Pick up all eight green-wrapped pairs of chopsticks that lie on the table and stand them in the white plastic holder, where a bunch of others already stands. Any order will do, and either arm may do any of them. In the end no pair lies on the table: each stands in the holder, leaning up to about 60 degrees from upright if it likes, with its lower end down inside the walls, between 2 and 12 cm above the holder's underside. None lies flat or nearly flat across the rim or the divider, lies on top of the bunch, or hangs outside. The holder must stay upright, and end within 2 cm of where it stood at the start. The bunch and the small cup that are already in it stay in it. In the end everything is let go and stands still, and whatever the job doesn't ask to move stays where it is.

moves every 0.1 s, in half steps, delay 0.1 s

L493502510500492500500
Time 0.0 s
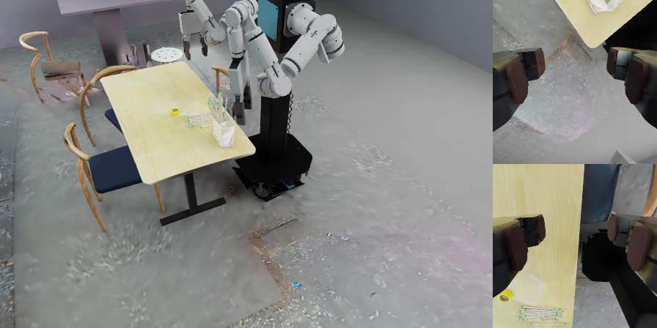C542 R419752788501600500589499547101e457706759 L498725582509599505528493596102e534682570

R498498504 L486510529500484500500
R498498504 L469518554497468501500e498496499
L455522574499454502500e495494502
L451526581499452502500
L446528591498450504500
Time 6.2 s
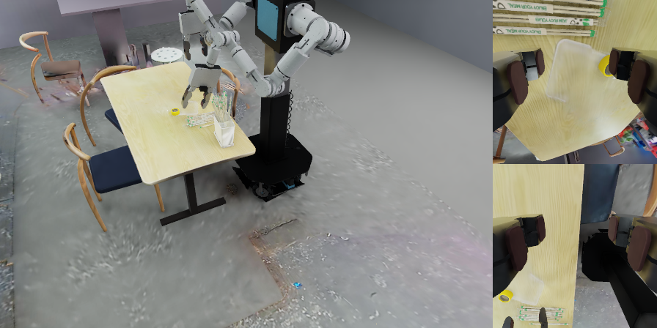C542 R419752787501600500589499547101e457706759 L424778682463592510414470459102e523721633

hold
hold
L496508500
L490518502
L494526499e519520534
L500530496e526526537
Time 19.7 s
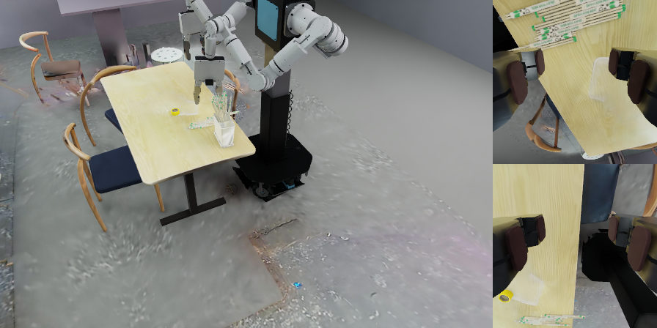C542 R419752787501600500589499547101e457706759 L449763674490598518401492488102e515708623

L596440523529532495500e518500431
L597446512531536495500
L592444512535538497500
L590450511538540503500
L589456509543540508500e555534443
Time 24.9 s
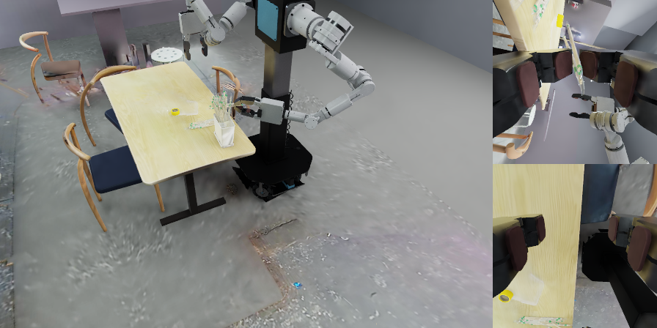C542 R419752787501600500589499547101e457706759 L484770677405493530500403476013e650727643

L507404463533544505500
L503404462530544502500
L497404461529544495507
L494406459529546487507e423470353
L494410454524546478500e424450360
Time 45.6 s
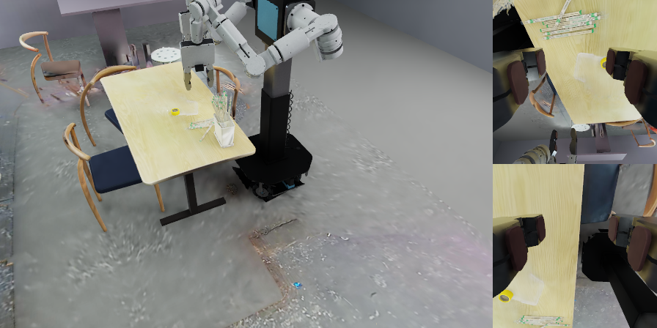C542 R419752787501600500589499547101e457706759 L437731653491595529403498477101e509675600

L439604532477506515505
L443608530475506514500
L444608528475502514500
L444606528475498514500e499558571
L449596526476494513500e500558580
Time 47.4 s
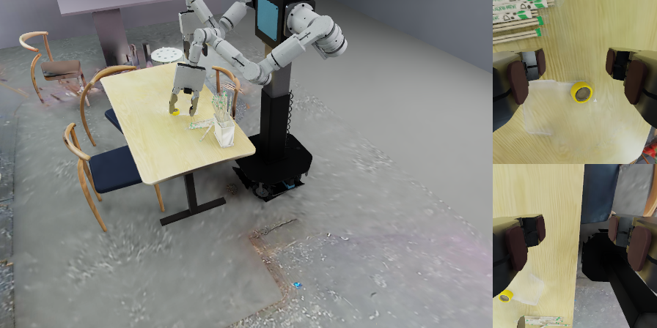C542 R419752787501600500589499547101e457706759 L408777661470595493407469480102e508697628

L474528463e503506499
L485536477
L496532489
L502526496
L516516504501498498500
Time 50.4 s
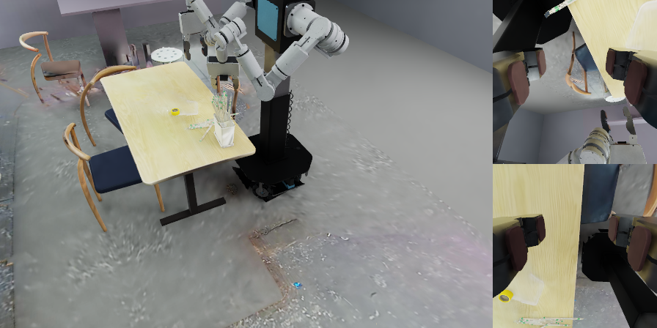C542 R419752787501600500589499547101e457706759 L474742678501579561400496507102e525717618

L581466489548532528500
L579474490550528534500
L573490487548520542500
L567504486548514548500
L562526488543504553500
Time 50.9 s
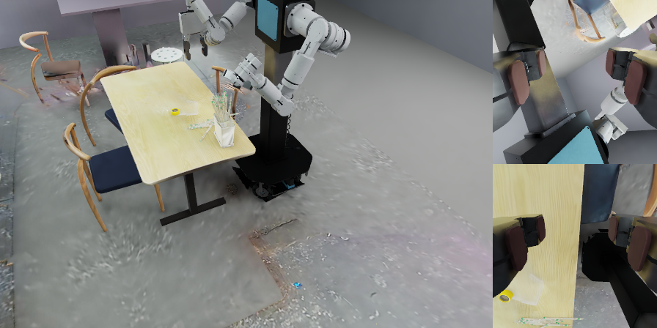C542 R419752787501600500589499547101e457706759 L494734677502545589415454525102e549733612

L555540489539496557500
L545564495528484556500
L537582498523476554500
L524596505515466547500
L513608511506458541500
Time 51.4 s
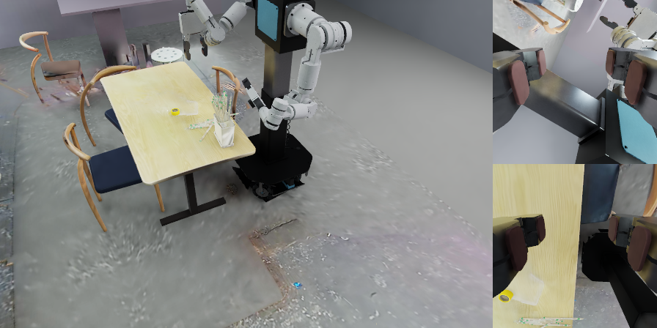C542 R419752787501600500589499547101e457706759 L506749675476515596453412502102e582747632

L505610516498452530500
L497610521495446520500
L488602525491440513500e596450657
L480596526491436509500e583428662
L478580527491434505500
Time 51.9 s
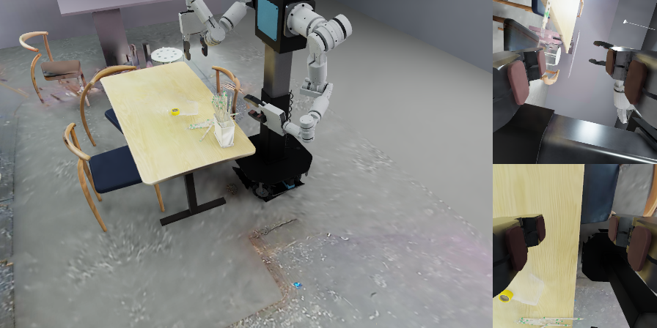C542 R419752787501600500589499547101e457706759 L503777679431508572481402493102e609740668

L471564526492430503500
L471542526492430503500e660378570
L474530530492432503500e621400540
L471512523493440505500
L463502515493446505500
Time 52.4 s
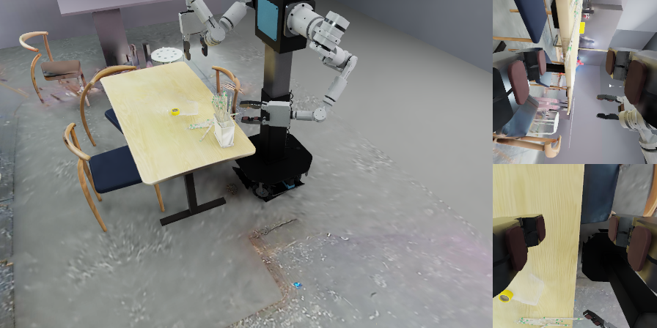C542 R419752787501600500589499547101e457706759 L494790682401507514492400497102e638715692

L462496504494464504500e499510493
L470500507499482502500e495518487
L486498502499492502500
L496498504
hold
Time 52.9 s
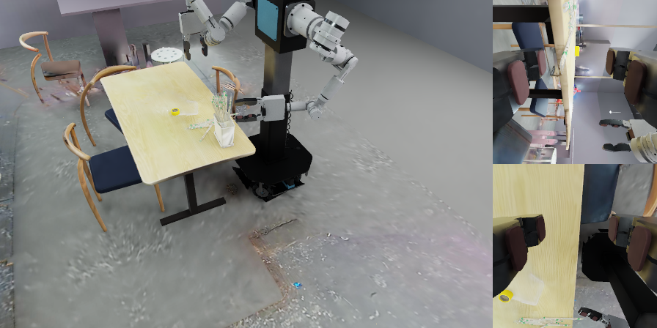C542 R419752787501600500589499547101e457706759 L486788683401504490496400501102e638716692

hold
L493508496500500500477
L485514495500500500477
L479516492500500500476e498530468
L478518491500500500480e501536458
L481514497500502500486
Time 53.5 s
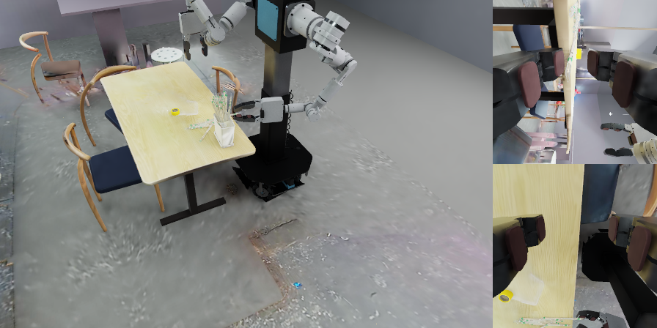C542 R419752787501600500589499547101e457706759 L483791681401504489496400500049e637719689

L487510496500500500484
L495504497500500500489
L498500499500500500489e511514470
L500500500500500500496e511516468
L501500507
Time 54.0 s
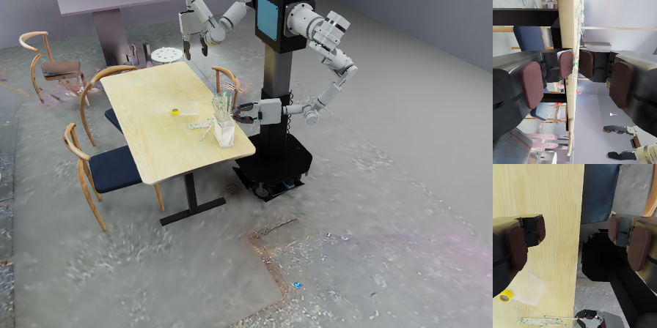C542 R419752787501600500589499547101e457706759 L481793680401504489496400501017e637723684

L500502500500500500505
hold
L500500500500500500506
hold
L500496500
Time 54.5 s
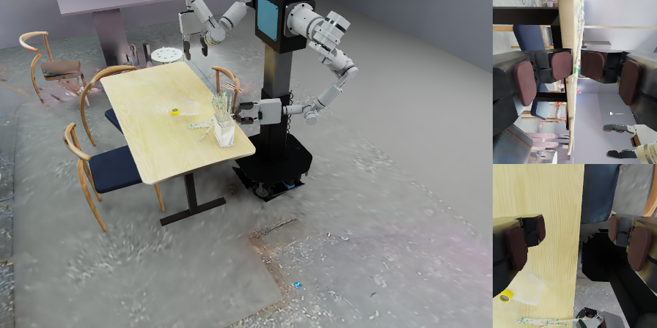C542 R419752787501600500589499547101e457706759 L481793681401504490496400501009e638724682

L500490500500500500507e509500491
L501488503e512498490
L501486503
L500492500
L500496500500500500507
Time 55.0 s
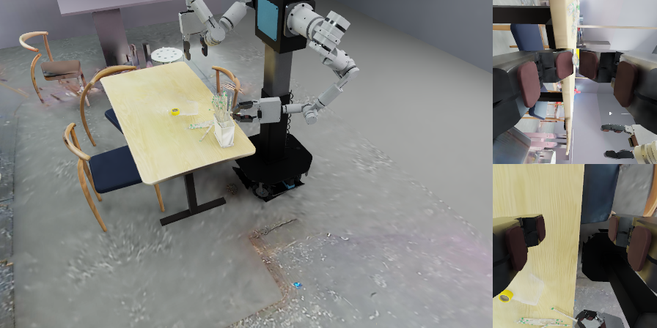C542 R419752787501600500589499547101e457706759 L480790681401503490497400501013e639724681

L500500500
hold
hold
hold
L500500500500500500507
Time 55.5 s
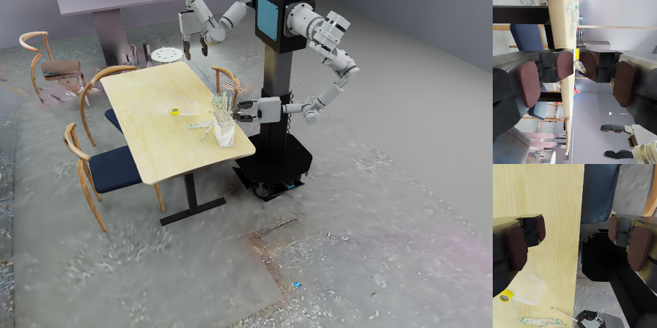C542 R419752787501600500589499547101e457706759 L480790681401503490497400501013e639723681

hold
hold
hold
L502500501500500500507
hold
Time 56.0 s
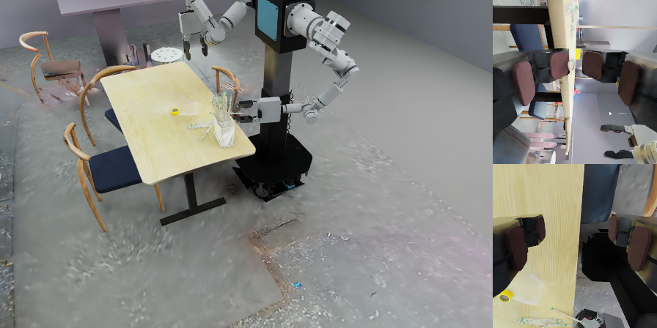C542 R419752787501600500589499547101e457706759 L480790680401503490497400501014e639723681

hold
hold
hold
L500500500500500500507
hold
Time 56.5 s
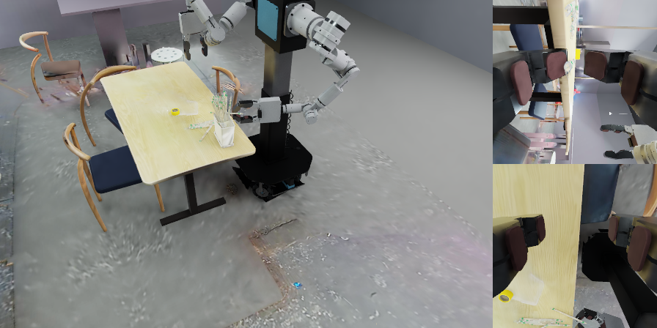C542 R419752787501600500589499547101e457706759 L480790680401503490497400501014e639723681

hold
L500500500500500500507
hold
hold
L500500500500500500506
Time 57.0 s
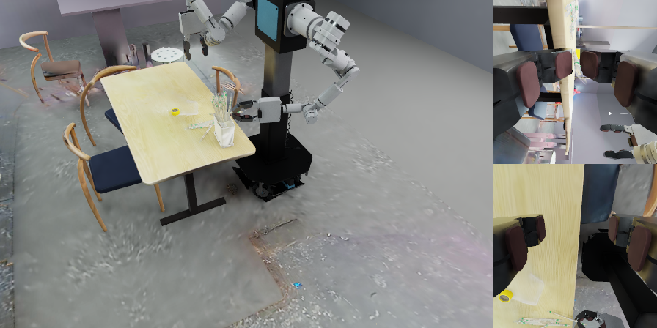C542 R419752787501600500589499547101e457706759 L480790680401503490497400501014e639723681

hold
L500500500500500500507
hold
hold
hold
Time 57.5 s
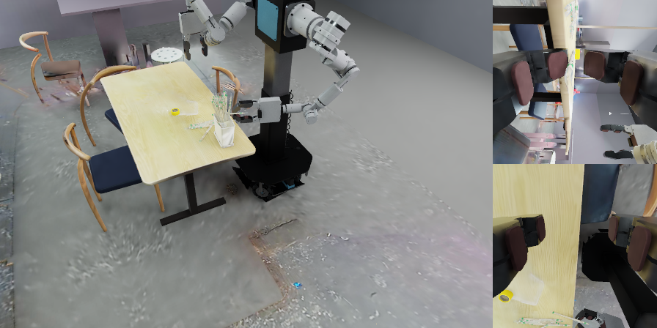C542 R419752787501600500589499547101e457706759 L480790680401503490497400501015e639723681

hold
L500500500500500500507
hold
hold
L500500500500500500506
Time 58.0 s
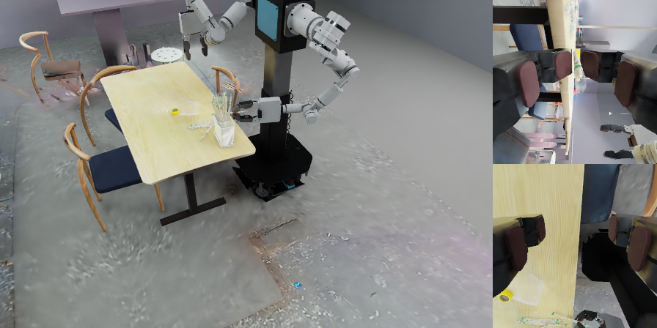C542 R419752787501600500589499547101e457706759 L480790680401503490497400501013e639723681

hold
L500500500500500500507
hold
L500500500500500500507
hold
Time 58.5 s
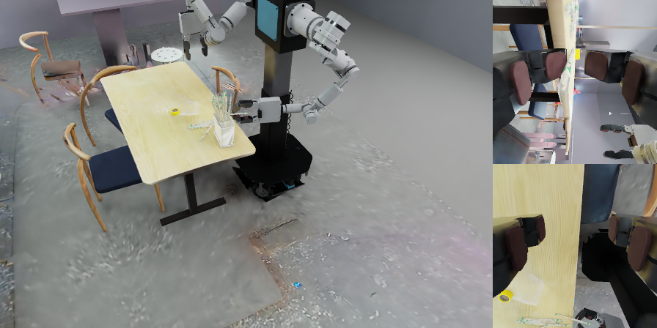C542 R419752787501600500589499547101e457706759 L480790680401503490497400501014e639723681

hold
L500500500500500500505
hold
L500498500500500500507
hold
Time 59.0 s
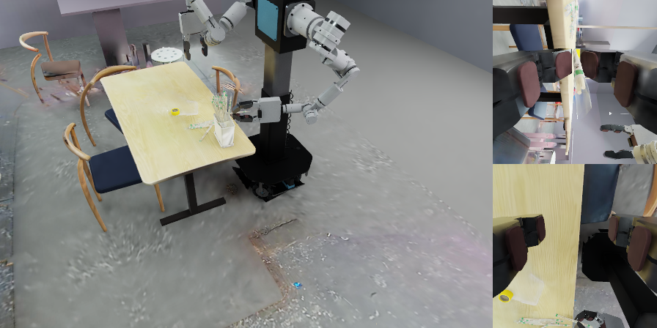C542 R419752787501600500589499547101e457706759 L480790680401503490497400501012e639723681

L500500500500500500507
hold
hold
L500500500500500500505
hold
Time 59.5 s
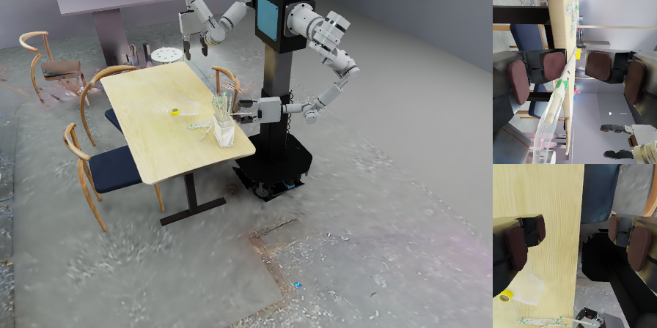C542 R419752787501600500589499547101e457706759 L480790681401503490497400501008e639723681

L500500500500500500507
hold
L500500500500500500505
hold
hold
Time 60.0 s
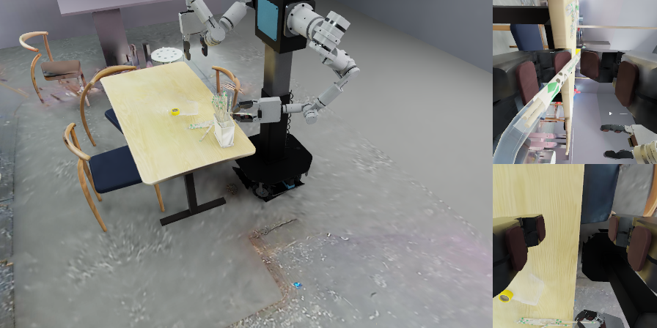C542 R419752787501600500589499547101e457706759 L480790681401503490497400501012e639723681

hold
L500500500500500500507
L500500500500500500505
hold
hold
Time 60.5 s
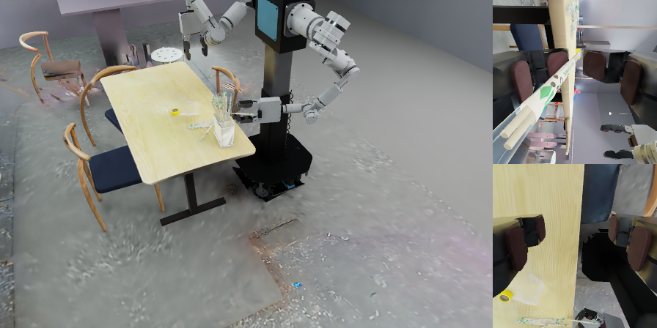C542 R419752787501600500589499547101e457706759 L480790681401503490497400501010e639723681

L500500500500500500506
L500500500500500500507
hold
hold
hold
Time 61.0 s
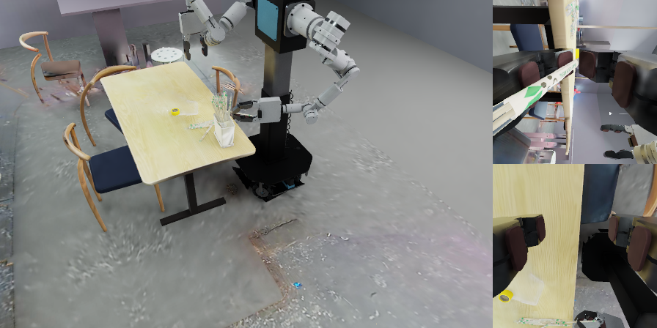C542 R419752787501600500589499547101e457706759 L480790681401503490497400501015e639723681

hold
L497484496504504502500
L493468492507508504500
L489442477514524507500
L487426462522538511500
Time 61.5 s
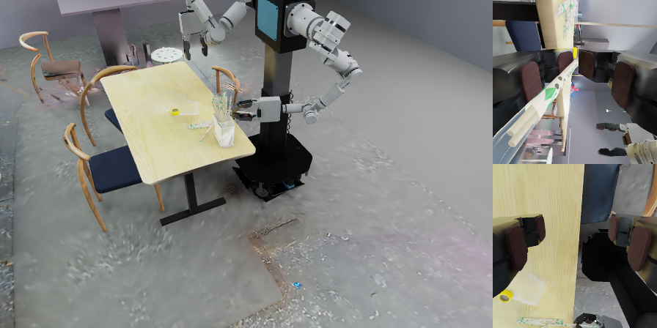C542 R419752787501600500589499547101e457706759 L480786679400502496498400496015e642724672

L494420450511548514500e531534288
L497426443502550514500e498524278
L504438428486548515500
L513444428473546518500
L520460427460540518500e463472336
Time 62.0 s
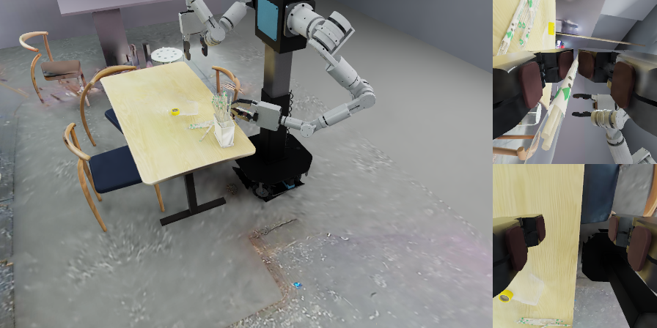C542 R419752787501600500589499547101e457706759 L480767665408491537506401491015e646728620

L524468429454534517500e466460370
L526476435448530519500
L527482440446528520500
L527484442446526520500
L527486446446526520500
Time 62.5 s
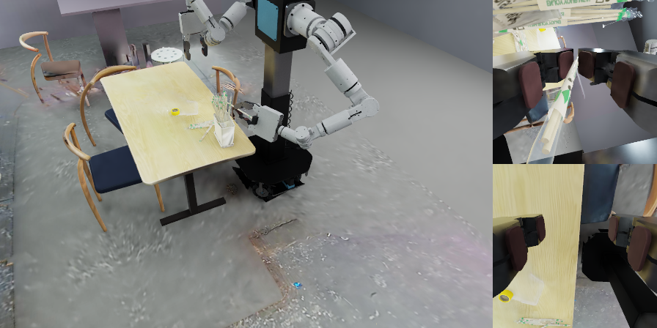C542 R419752787501600500589499547101e457706759 L486760648424500565525408530015e638717587

L525486450447528521500
L523486453447530521500
L519484453446530523500
L518482455448532523500
L513480455452534525500
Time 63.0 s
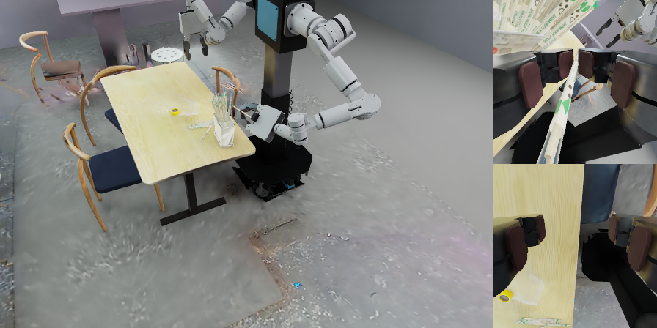C542 R419752787501600500589499547101e457706759 L493756635442523578553438558015e630703568

L508478457453534528500
L503474459453536528500
L502470461455538529500
L496468462458538531500
L491466464460538531500
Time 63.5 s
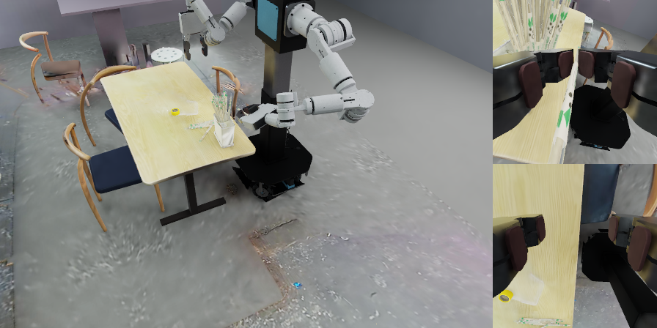C542 R419752787501600500589499547101e457706759 L496750625461545581584481551015e616692557

L486462466463540533500
L485462468465542534500
L480462472467542535500
L479462474469542536500
L478464478471544537500
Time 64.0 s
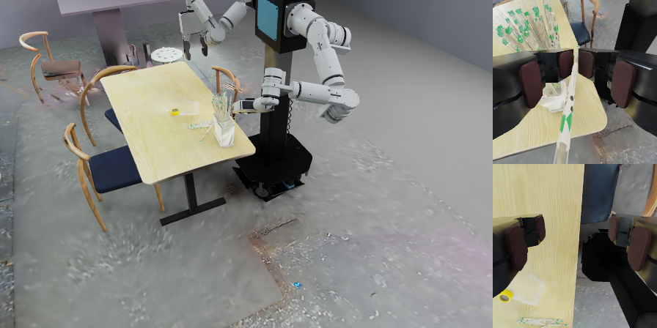C542 R419752787501600500589499547101e457706759 L494742617475561575597522514015e598688552

L478466478472544538500
L477466480473544536500
L476470481474546534500
L476474486476548535500
L476476486478548536500
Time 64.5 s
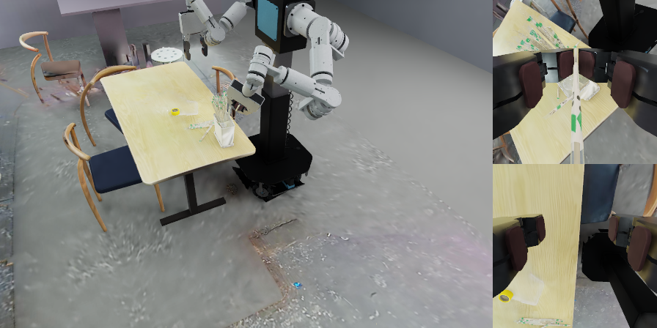C542 R419752787501600500589499547101e457706759 L489735611484572567580550466015e580686551

L479480488479550534500
L481484488480550532500
L481490493481548529500
L483498494483546525500
L487504498489532517500
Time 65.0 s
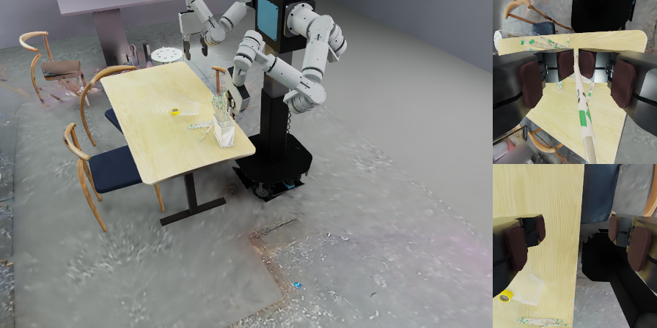C542 R419752787501600500589499547101e457706759 L485732608489580559541558430015e566683553

L492510503496518509500
L496508503498508504500
hold
hold
hold
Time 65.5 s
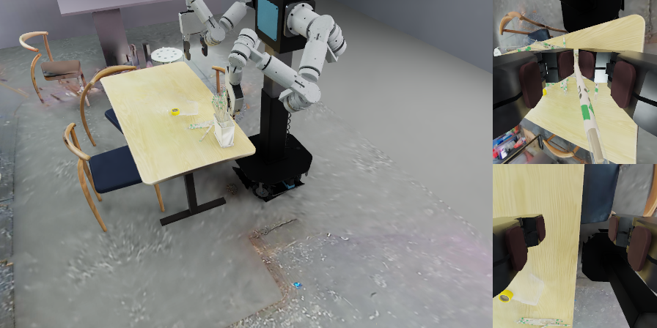C542 R419752787501600500589499547101e457706759 L483733608492582557524557421015e561682554

hold
L498500499498492495500
L498500499497484487500
L496500498495474479500
L495500497493466474500
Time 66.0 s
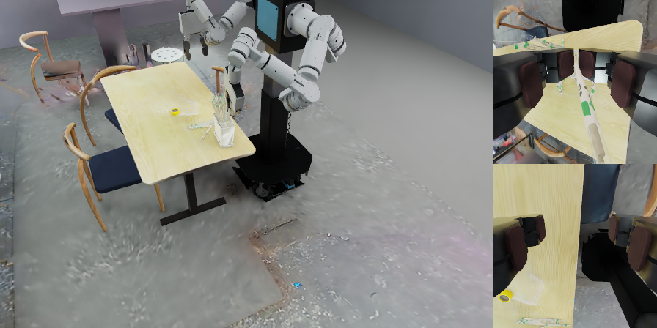C542 R419752787501600500589499547101e457706759 L483733607493583555535553423015e560681554

L495500497493464474500
L494500499493462474500
L494502499493462474500
L494502499492464476500
L494504499491462478500e474496512
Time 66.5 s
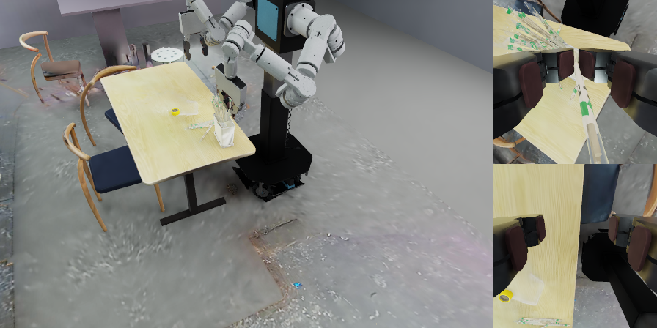C542 R419752787501600500589499547101e457706759 L482734607496588548568537437015e556676555

L494504499491460478500e471500513
L492504503493462479500
L493506501491462478500
L494508499491460478500
L493508501490460479500
